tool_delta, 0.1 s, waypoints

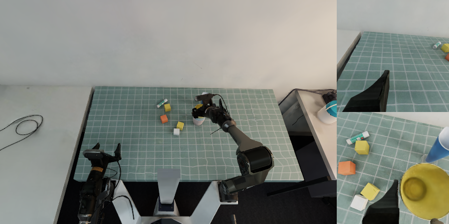R 180 875 527, -15 80 58, 97 -1 26, 75. L -287 870 319, 10 32 94, 99 -11 -7, 100. Camera 1022, 0 86 51, 100 0 0

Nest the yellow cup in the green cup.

R497499505501497498489 L500500500
